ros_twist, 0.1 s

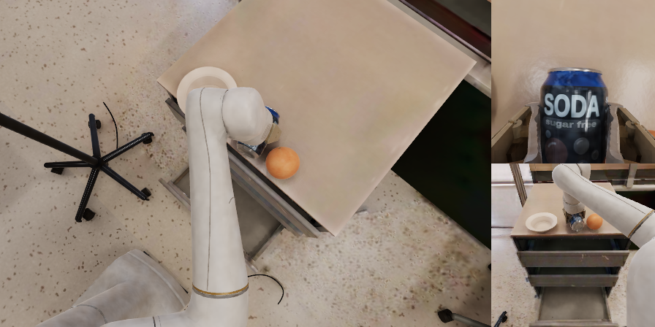R 735 -39 34, 40 -8 -91, 21 -96 17, 66. Camera 517 -170 711, 17 15 -97, 65 -76 0

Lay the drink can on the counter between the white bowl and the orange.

twist: {linear: {x: 0.005, y: 0.002, z: -0.017}, angular: {x: 0.00, y: 0.00, z: 0.00}}
gripper: {position: 0.025}
